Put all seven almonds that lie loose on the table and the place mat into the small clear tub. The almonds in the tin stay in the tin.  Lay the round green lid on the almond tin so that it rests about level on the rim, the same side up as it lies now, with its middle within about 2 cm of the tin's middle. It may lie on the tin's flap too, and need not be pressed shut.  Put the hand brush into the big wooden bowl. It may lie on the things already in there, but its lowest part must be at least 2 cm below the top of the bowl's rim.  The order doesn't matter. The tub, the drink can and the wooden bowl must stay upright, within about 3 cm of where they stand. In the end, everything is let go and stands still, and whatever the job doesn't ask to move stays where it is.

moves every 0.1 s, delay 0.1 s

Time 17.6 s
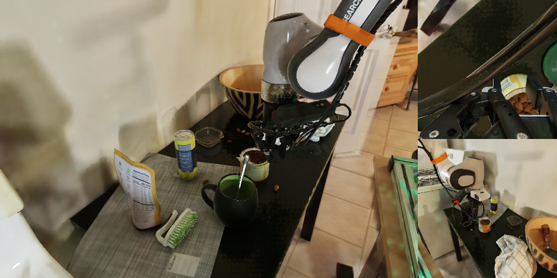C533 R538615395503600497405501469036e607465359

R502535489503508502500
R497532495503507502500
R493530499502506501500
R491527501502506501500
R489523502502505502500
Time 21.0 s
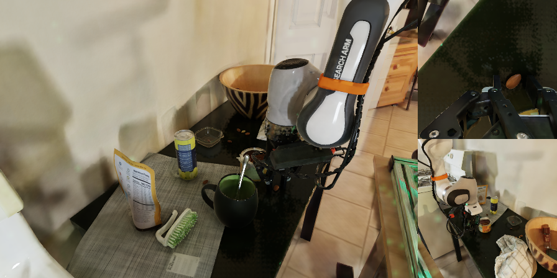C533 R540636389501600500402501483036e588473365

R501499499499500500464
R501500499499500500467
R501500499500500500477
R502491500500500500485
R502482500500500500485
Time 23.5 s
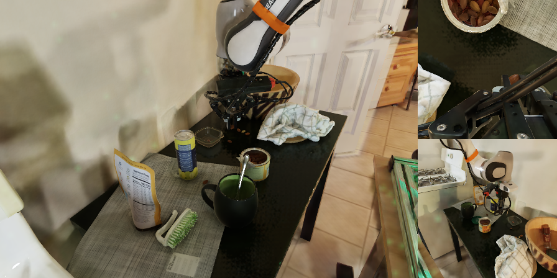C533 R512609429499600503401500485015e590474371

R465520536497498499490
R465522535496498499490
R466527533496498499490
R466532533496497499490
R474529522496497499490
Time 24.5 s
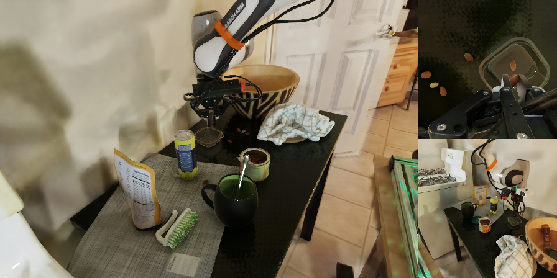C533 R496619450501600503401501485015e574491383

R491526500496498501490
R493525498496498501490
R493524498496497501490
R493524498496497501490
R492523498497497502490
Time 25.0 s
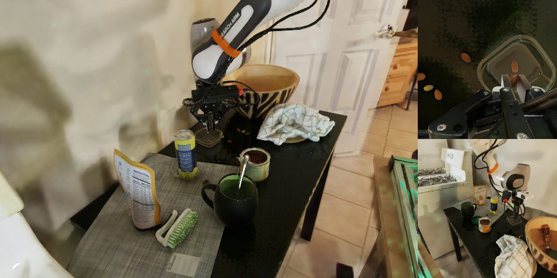C533 R495624451502600503401502485015e572495385

R492524498497497502490
R492523498497498502490
R492520498497498502490
R492517498497498502490
R492514498497498502490
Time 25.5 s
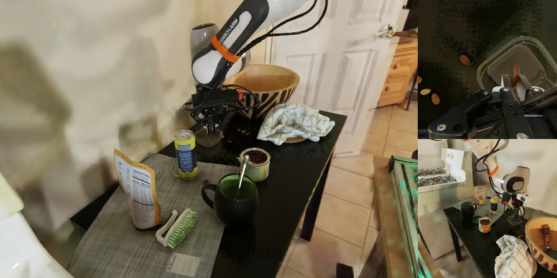C533 R495627451502600502401503485015e571497386

R492513498497498502490
R492513497497498502490
R493514497497498502490
R494513498497498502490
R496510499498498501490
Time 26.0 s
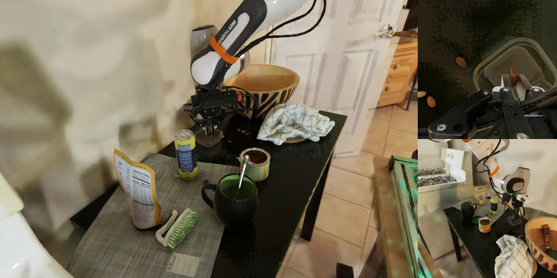C533 R494629451501600501401501485015e570498386

R497505501
R498500501
R499498500
R500497499
R501498498
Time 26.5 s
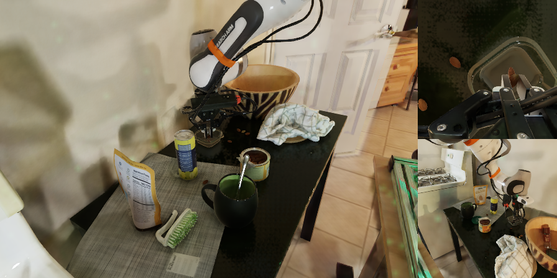C533 R493631451500600500401500483015e569501388

R502498498
R503498498
R503498498
R503498498
R503498498
R503498498
R503498498500500500514
R503498498500500500513
R503489498500500500513
R502480498500500500506
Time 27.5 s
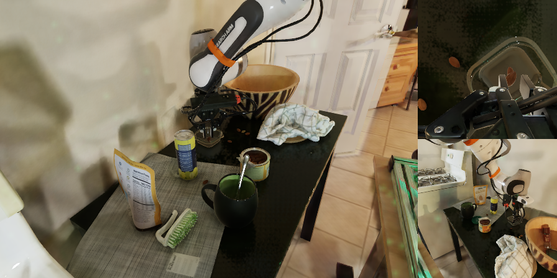C533 R493631451500600500401500483025e570500387

R503463499
R505449499
R518451503
R530459506
R540483510505500499500
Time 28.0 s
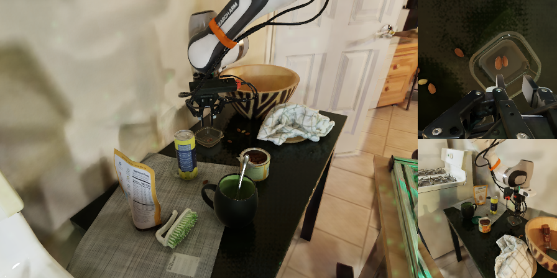C533 R492619452499600500401499483028e573494385

R544504511511500500500
R542519513517499502500
R539525513521499502500
R536525514523500503500
R532521515524501504500
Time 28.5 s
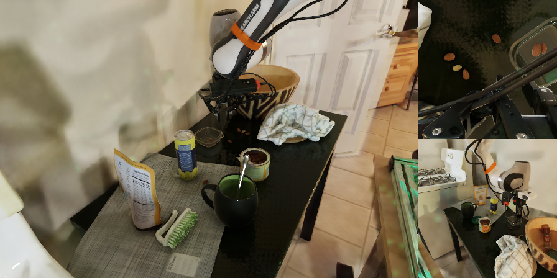C533 R506618458497599512402500482028e578487382

R520512509517501503500
R516510510513501503500
R511510513511501503500
R511511517511501503500
R507510514509501502500
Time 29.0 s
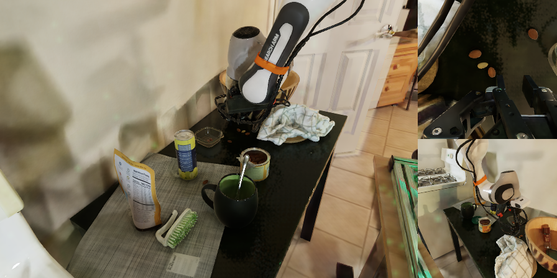C533 R517624462495594532401500483028e576487378

R503511512506500501500
R499511511504500501500
R498509511503500501500
R498509512503500501500
R498509513503500501500
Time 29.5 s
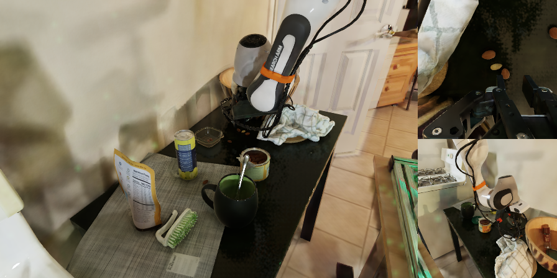C533 R521628464495593536401501484028e574489378

R498509513503500501500
R497509514503499501500
R496508513503499501500
R494506511503499501500
R492504510502499501500
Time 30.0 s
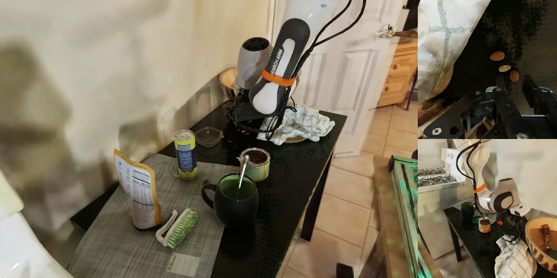C533 R524630466495593537401501485028e573490379

R491503509502499501500
R491502509502498501500
R490502509502498501500
R491503507
R493503505
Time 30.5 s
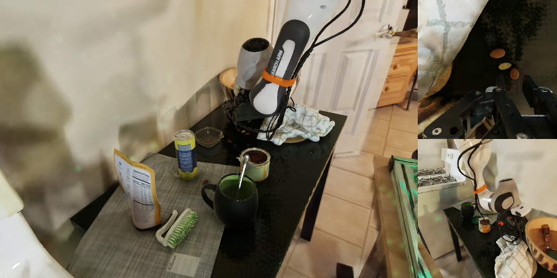C533 R523630467495593537401501483028e573491380

R496503503
R498502501
hold
hold
R501498499
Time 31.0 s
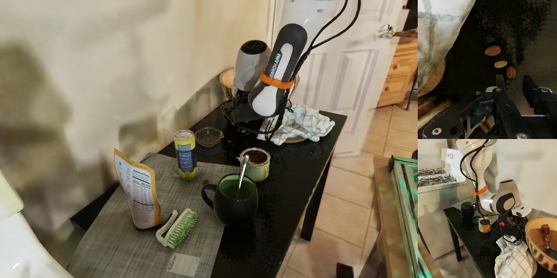C533 R521632468494592538401501483028e572493381

R501498499
R501498499
R501498499
R501498499
R501498499
R501498499
R501501500
R501503501
R501506501
R501508502
R500509502
R499510503
R499510503
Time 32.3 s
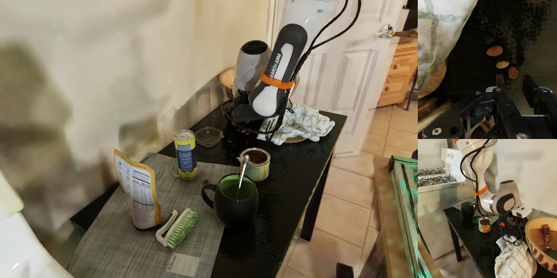C533 R522632469494592538401500484028e572493381

R498510503
R497509503
R497508504
R497507503
R498506503
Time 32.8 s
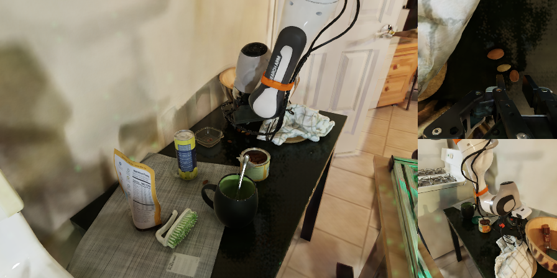C533 R522634469494592538401500483028e571494382

R498506503
R498506503
R498505503
R499504502
R499502501
hold
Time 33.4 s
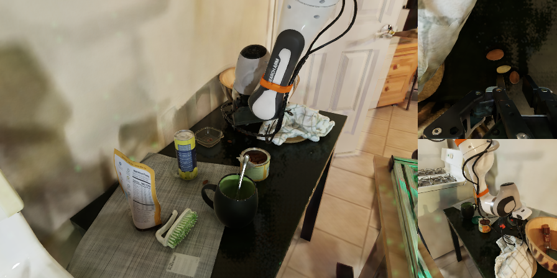C533 R522635470494592538401501483028e570495383

hold
hold
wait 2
R500499499500501501472
R500499500500501501472
R500499500500501500475
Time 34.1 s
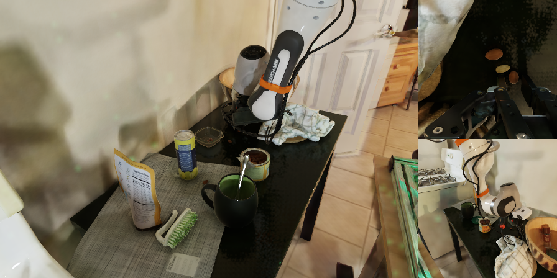C533 R521635470494592538401500483020e570495383

R501500499500500500484
R498493496500500500489
R495486492500500500489
R485474485500500500489
R477463478
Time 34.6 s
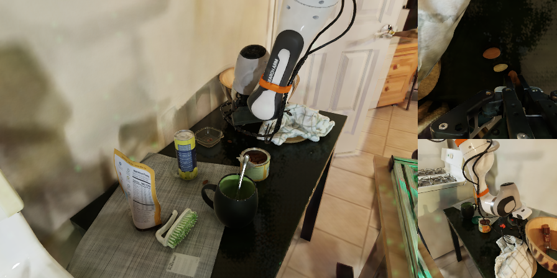C533 R521635470493592538401500483011e570495383

R470457472
R466454467
R468461468495504498490
R471470472491505498490
R475486476486507497490
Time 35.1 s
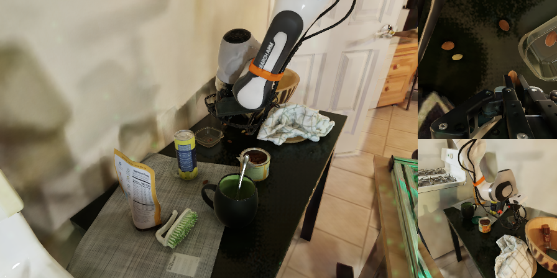C533 R506621460492593537402498483011e572489374

R475498478482508497490
R479511483481507497490
R483518488482506497490
R487523493485504497490
R491521497490502497490
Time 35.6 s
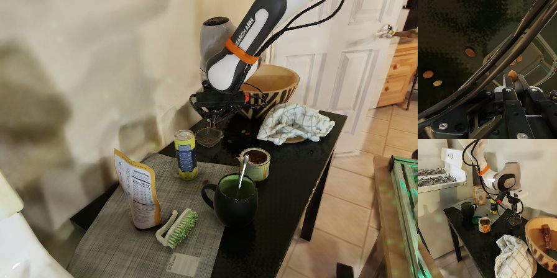C533 R498620451495598519400497494011e573488376

R493520498492501497490
R494517497492501497490
R494515496492501497490
R495513497493501497490
R496513497493500497490
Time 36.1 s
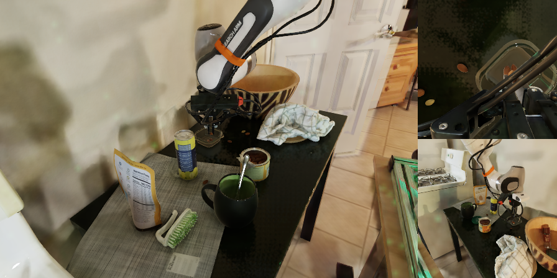C533 R495626450497600509400497499011e571494381

R496513497493500497490
R496513497493500498490
R497511498494500498490
R498508499496499498490
R499505499497499498490
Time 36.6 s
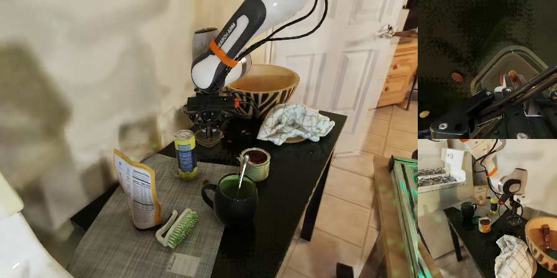C533 R494629449499600502400498502011e569497384

R500503499498498498490
R501503498498498498490
R501503498498498498490
R501503499
R500502500
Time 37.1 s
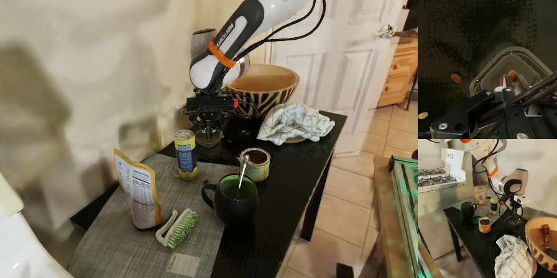C533 R493630449500600501400500501011e569498384

hold
hold
hold
hold
hold
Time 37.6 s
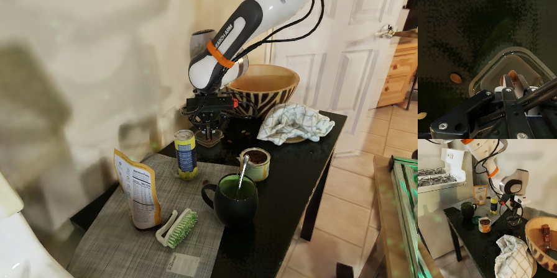C533 R493631449500600500400500500011e568499385

R501499500500501500514
R501499500500501500513
R504491503502501500513
R506482506503502500505
R516471513508505499506
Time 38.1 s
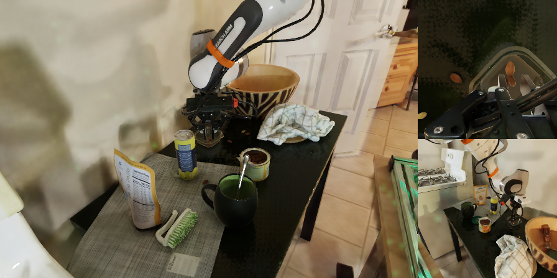C533 R493631449500600500400500500024e568499385

R525462518513508498506
R536467518515509497505
R542476515516509498500
R546491511516509499500
R547502509516509500500
